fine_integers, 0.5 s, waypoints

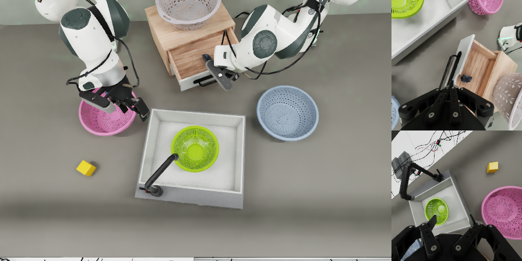R 521 -209 296, 28 14 -95, -47 -84 -27, 89. L 290 99 216, -39 -26 -88, -63 -63 46, 0. Camera 843 23 1026, -34 -3 -94, 1 100 -4
52063,-20912,29556,-28027,7705,-3439,8873,28972,9950,21619,24926,-10686,-3673,0

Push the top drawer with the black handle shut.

51811,-20933,29949,-27982,7524,-3474,8855,32393,10776,17041,21478,-14744,-4427,0
